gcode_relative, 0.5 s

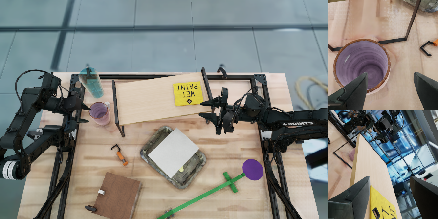R 88 -131 222, 14 99 -5, 56 -4 83, 43. L 99 344 140, 5 -67 -74, -100 -4 -3, 49. Camera -312 4 1072, 43 1 -91, 1 -100 -1

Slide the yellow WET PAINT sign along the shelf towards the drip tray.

T1 G91 G1 X6.4 Y-4.0 Z10.1 A1.5 B2.3 C-3.2 S44.5
T2 G91 G1 X0.0 Y0.0 Z0.0 A0.0 B0.0 C0.0 S50.1
